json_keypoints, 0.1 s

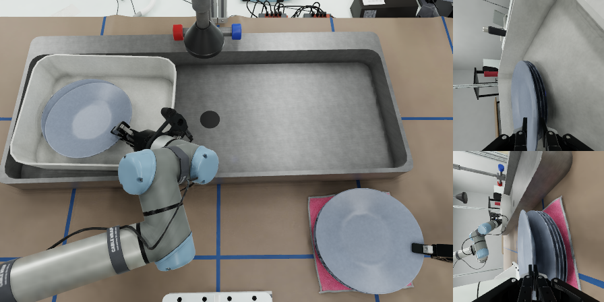R 214 -474 84, 20 91 -37, -8 -36 -93, 4. L 518 257 80, 45 77 -46, -24 -39 -89, 24. Camera 193 -13 801, 35 -2 -94, -2 -100 2
{"right": {"points": [189.6, -583.1, 127.9, 214.7, -469.8, 94.8, 212.8, -478.5, 72.4]}, "left": {"points": [463.2, 165.1, 134.9, 512.4, 248.3, 60.4, 522.8, 265.6, 99.6]}}

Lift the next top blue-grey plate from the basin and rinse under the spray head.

{"right": {"points": [189.4, -583.2, 127.7, 214.3, -470.7, 92.7, 212.6, -477.9, 74.0]}, "left": {"points": [463.8, 166.2, 135.0, 512.9, 249.5, 60.6, 523.3, 266.7, 99.7]}}
